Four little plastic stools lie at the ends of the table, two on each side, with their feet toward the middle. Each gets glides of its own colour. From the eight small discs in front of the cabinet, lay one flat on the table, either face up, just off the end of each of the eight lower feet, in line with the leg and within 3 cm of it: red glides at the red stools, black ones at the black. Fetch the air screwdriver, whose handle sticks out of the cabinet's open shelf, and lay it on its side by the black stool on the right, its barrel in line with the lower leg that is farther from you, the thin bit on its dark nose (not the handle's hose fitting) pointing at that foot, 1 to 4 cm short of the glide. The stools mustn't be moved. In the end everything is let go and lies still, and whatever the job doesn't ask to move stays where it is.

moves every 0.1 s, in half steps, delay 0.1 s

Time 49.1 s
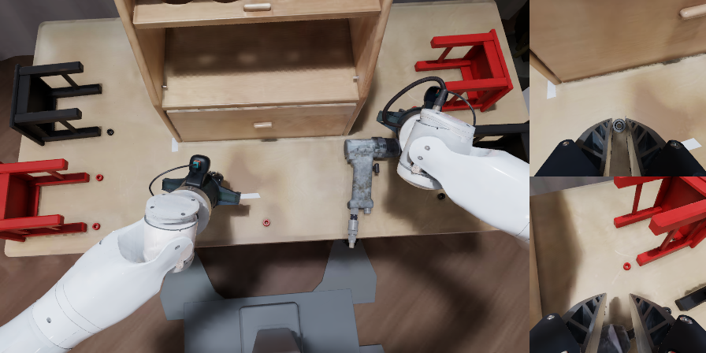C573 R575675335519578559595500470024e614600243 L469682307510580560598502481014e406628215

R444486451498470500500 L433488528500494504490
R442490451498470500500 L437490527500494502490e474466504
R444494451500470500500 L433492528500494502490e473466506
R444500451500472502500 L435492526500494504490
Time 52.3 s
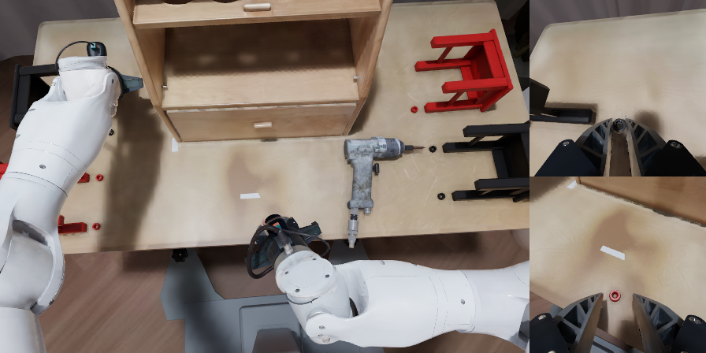C573 R500687282471579554588500548033e596626243 L408685361475582552597517519014e420610252

R494506497e497510492 L496504504
Re501508490
L504498502
L504498502
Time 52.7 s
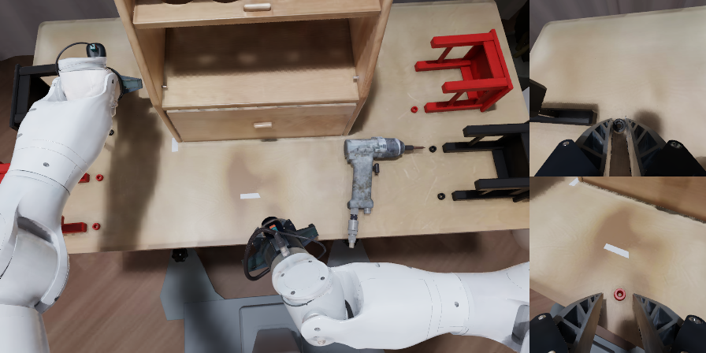C573 R499688281471579554588500548033e595627242 L407686361475582552597518519014e422610253

hold
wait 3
R499510506502498500500 L492512503502498500490
R499518510 L485522507
R501524506 L482528502
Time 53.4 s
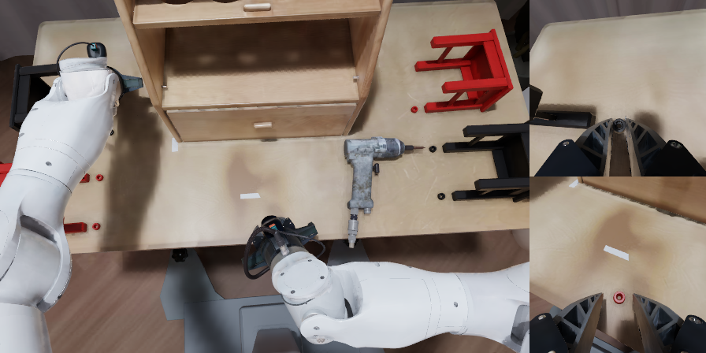C573 R499690283470578555587499549033e595627242 L407688362475581553597517519014e423610254

R499520506 L482524500
R498514502 L488518499
R498510500 L492512497
R498506498498500502475 L496504500500500500514
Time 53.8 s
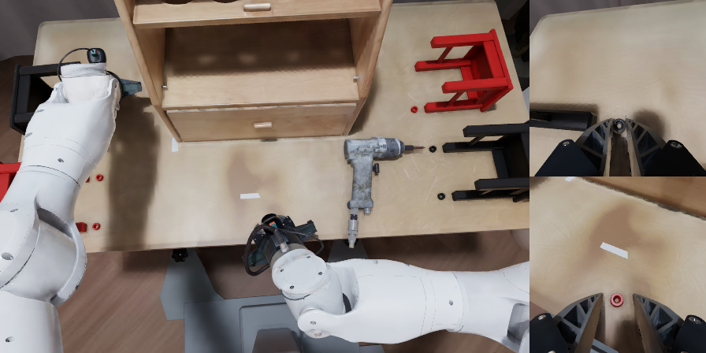C573 R499692284470578555587499549033e595627242 L405691363475581552596517520014e427610256

R500506496498500502475 L498504498500500500511
R504506498498500500486 L498504498498498500508
R506506499 L500504496
R506506499 L500504496
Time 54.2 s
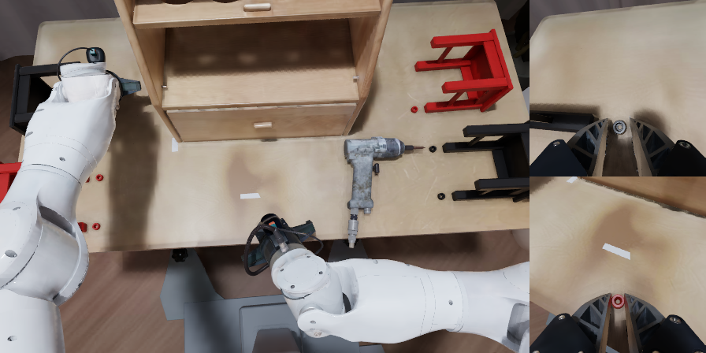C573 R498692284469578554587501549013e595627242 L404691363474581552596517520024e427610256

R506506499 L500504496
R516488505500502498504 L500494496
R527472512 L500482496
R540460526 L506464497502500498500
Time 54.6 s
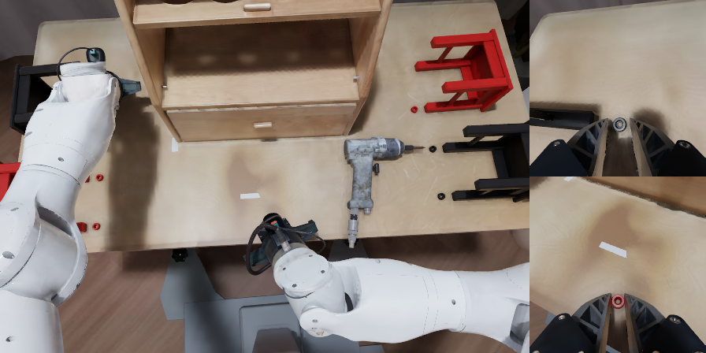C573 R501690284471579554588500548013e597625242 L404690362474582551596518521024e425610255

R549460534 L516452497504498498500
R540470530 L516462497
R540472530502502498500 L527460488509498495500
R547474532e533470485 L527452470513492491500
